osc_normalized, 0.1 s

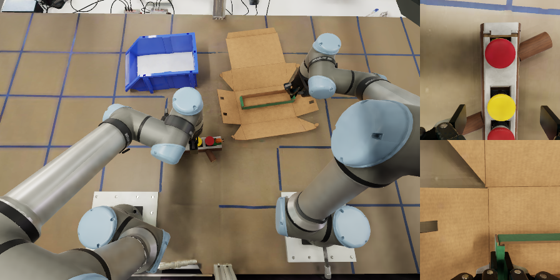R 531 -319 58, -2 0 -100, -14 99 1, 10. L 306 104 120, 0 0 -100, 100 9 0, 82. Camera 28 52 959, 31 -1 -95, 0 -100 1

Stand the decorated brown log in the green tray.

[-0.001, 0.000, -0.020, 0.000, 0.000, 0.000, 1.00, 0.000, 0.000, 0.000, 0.000, 0.000, 0.000, -0.88]
